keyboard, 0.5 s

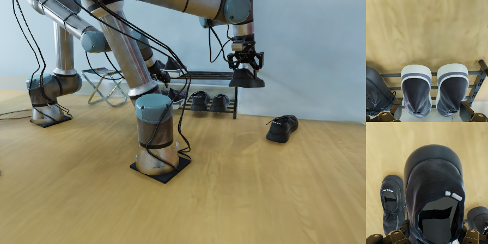R 264 166 912, 21 96 21, -84 7 55, 69. L -126 247 1113, 19 77 62, -95 0 30, 87. Camera 426, 0 38 93, 100 1 0

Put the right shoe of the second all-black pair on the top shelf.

R> a70 r9 s10 k1 q1 l1 x40
